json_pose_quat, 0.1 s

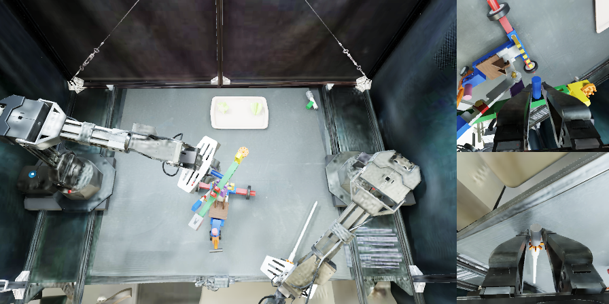R -283 -199 37, 18 -14 -97, 51 86 -3, 14. L -31 14 191, 14 -36 -92, 82 -48 31, 12. Camera -319 -5 974, 41 -2 -91, -2 -100 2
{"right": {"position": [-0.283, -0.199, 0.037], "rotation": [0.104, 0.264, 0.958, -0.042], "gripper": 0.014}, "left": {"position": [-0.031, 0.014, 0.191], "rotation": [0.196, 0.861, 0.469, -0.026], "gripper": 0.012}}

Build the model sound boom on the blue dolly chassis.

{"right": {"position": [-0.283, -0.197, 0.039], "rotation": [0.103, 0.263, 0.958, -0.041], "gripper": 0.000}, "left": {"gripper": 0.000}}
